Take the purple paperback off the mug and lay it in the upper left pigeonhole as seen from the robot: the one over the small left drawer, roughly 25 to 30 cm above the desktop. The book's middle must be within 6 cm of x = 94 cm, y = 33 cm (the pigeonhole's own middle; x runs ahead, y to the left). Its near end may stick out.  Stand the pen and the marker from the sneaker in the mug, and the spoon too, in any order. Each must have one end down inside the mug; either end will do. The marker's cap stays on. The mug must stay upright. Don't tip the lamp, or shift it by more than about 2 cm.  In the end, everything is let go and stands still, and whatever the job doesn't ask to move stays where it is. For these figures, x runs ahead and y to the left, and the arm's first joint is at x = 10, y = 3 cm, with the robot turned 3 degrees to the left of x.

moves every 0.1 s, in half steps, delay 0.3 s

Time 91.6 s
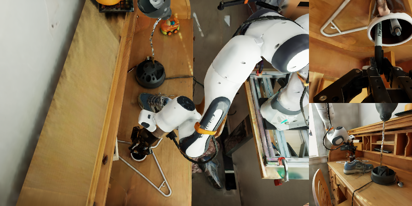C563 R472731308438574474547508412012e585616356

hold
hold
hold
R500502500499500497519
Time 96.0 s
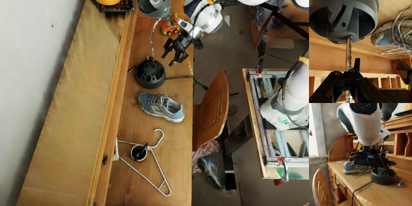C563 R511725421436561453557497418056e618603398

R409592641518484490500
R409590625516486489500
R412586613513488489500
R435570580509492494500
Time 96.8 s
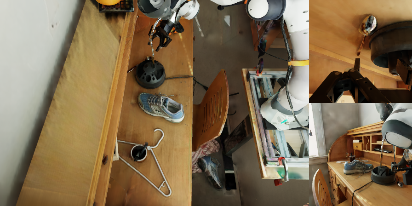C563 R494740455445569452569504427056e603632417

R494526510
R496524507
R496518502
R497512501
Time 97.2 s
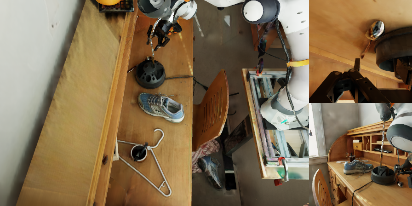C563 R492743458446569452569504428056e601636418

R499504502
hold
R501496503
R502496501
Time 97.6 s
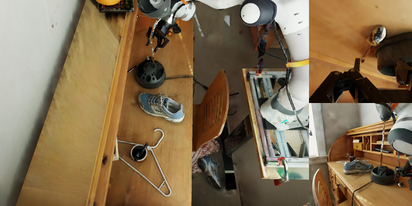C563 R491746458447570452569504428056e600639419

R503496499
R504498498
R504498498
R504498498
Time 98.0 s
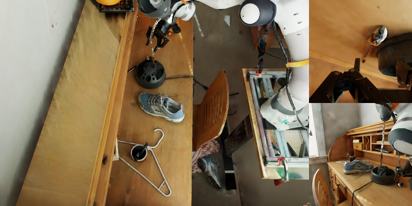C563 R491745458446570452569504428056e600639419

R504498498
R504498498
R504498498
R504498498
R504498498
R504498498
R503498499
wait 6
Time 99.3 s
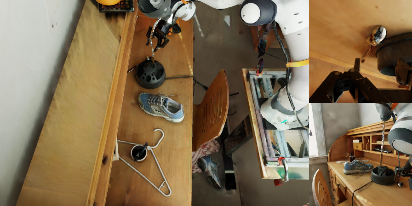C563 R492745458447570452569504428056e600639419

R488518493502498501500
R479536485502494501500
R470560477502492501500
R462578474502490501500
R460584480501492503500
R461580490502494504500
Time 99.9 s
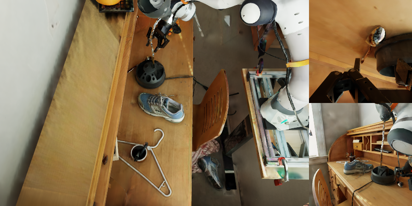C563 R492746457447570452570503428056e600639419

R467564501
R472550507
R475532510
R478520510
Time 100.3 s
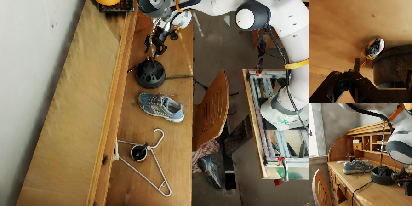C563 R489756452450571450572502431056e597645418

R479514511
R480512509
R481512507
R482514506
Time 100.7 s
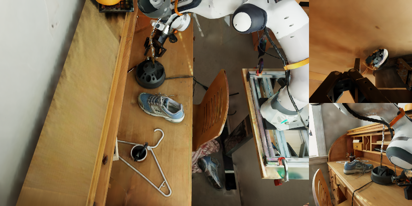C563 R488760452450571450572502431056e596648419

R483514504500498504468
R488510504501500503468
R492502505499500502470
R497498505499500502479
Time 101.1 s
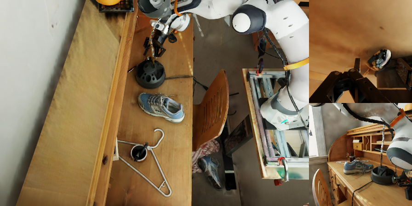C563 R487760453449571450572503431055e596650419

R500500500500500500485
R503500499498500499486
R504500498498500499486
R505500496
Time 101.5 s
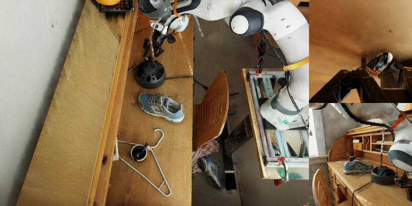C563 R486761454448570451572505431039e595652419

R505500496
R505500496
R505500496
R505500496
R505500496
R505500496
R504500498
R504500498
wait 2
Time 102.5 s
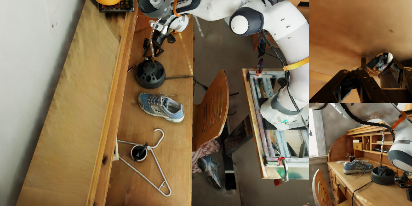C563 R486761453448570450572504431039e595652419

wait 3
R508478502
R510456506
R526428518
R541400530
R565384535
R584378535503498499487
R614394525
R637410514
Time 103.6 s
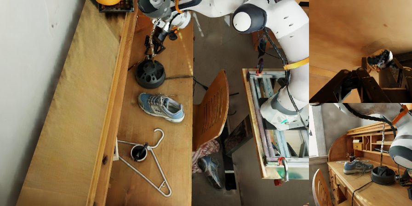C563 R489755456448569450572504431033e598648420

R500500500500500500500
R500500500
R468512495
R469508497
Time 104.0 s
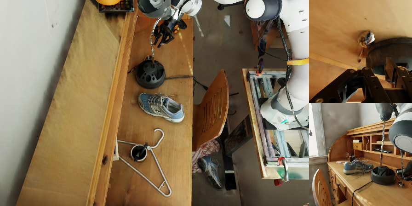C563 R502742462448569450571503430024e605636421

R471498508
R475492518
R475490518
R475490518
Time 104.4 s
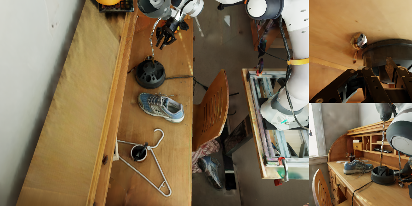C563 R504744460449569448572501431024e606635421

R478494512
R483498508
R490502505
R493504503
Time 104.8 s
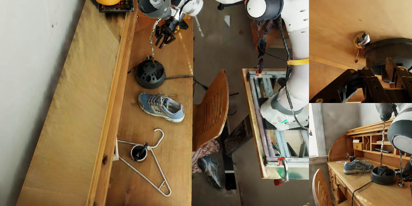C563 R502743461449569449572502430024e606635421

hold
hold
hold
R503496499
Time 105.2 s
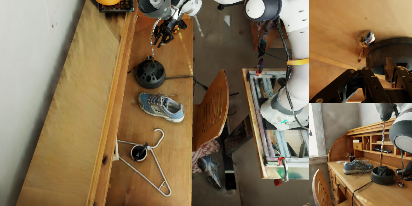C563 R500743462448569450572503430024e605636421

R501496498
R484504492497504493532
R466512486496510488532
R443524482494514482530
R429534478493516477521
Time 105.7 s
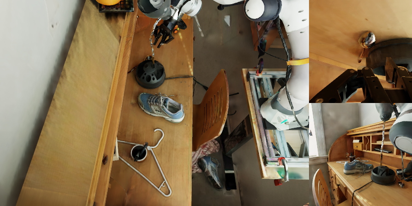C563 R500744462448569450571503430025e604637421

R428546479493514477513
R434554485495514478500
R452560494499510483500
R469562500500506488500
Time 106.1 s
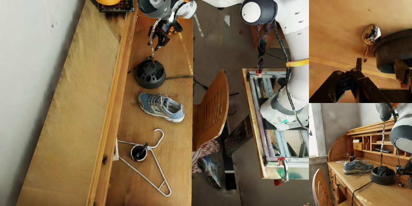C563 R492745458449570450565494425054e601640419

R485560505502502492500
R493558507501500494500
R498542511
R501526510
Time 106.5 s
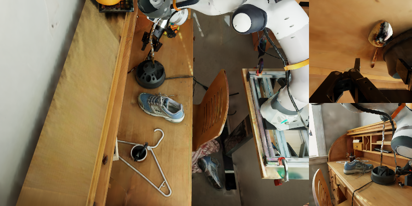C563 R484752455451572451561488421056e595648417

R502514508
R503506507
R504504505505498496500
R506504501503498495500
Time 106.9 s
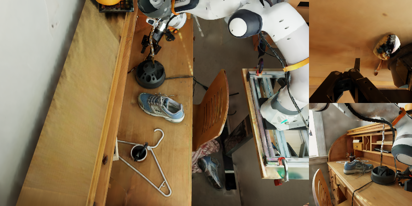C563 R483758455451572451560487421056e593653418

R506506501
R504504500
R504502500
hold
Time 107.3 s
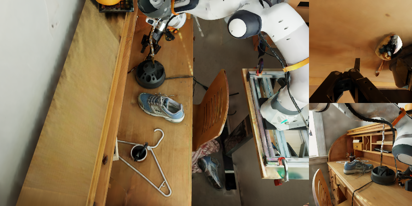C563 R483758456452573452560487421056e593653418

hold
hold
hold
hold
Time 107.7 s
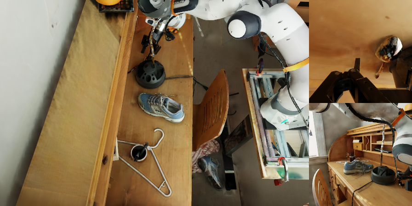C563 R483758456453574453560487421056e593653417

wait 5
R515500495497498501500
R529500487
R529508487
R524514487
